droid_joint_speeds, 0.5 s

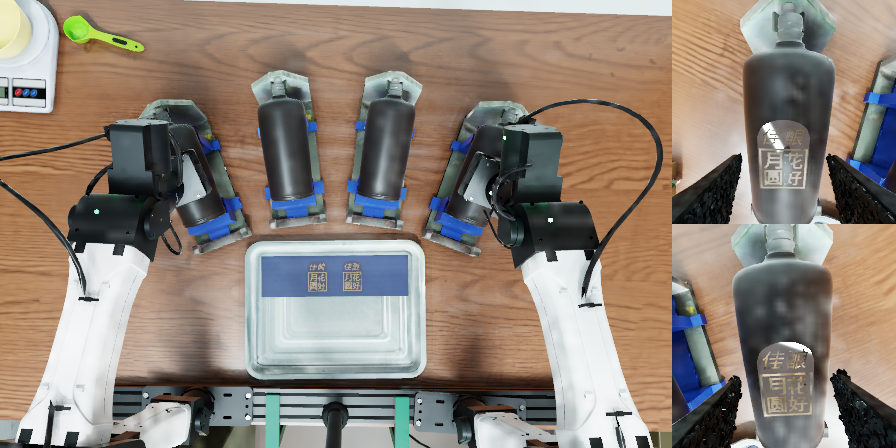R joints 6 102 81 -47 9 21, 417 -244 149, 39 -13 -91, -33 -95 -1, 58. L joints -3 100 81 -50 -10 -22, 403 262 151, 35 16 -92, 38 -92 -2, 58. Camera 301 6 851, 4 0 -100, 3 -100 0

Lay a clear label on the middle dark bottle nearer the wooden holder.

[0.00, -0.06, -0.01, 0.01, -0.01, 0.00, 0.34, 0.00, -0.06, 0.00, 0.00, 0.00, -0.01, 0.34]
